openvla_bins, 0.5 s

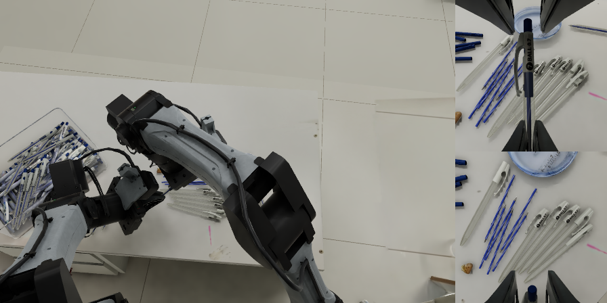R -81 44 788, 23 34 91, 53 75 -41, 23. L -148 97 797, 72 -12 69, 52 75 -41, 7. Camera 839, 0 -46 -89

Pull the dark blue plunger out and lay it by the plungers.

128 129 129 128 128 128 20 128 128 128 127 128 128 0
